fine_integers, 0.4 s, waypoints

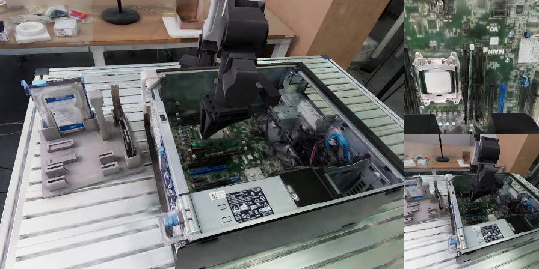R 393 103 93, 2 5 -100, 83 55 4, 19. Camera 799 167 512, -68 -12 -72, -29 95 12
39303,10265,9333,-14785,-27629,-755,1883

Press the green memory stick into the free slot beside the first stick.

39394,10294,9054,-14784,-27675,-682,1911
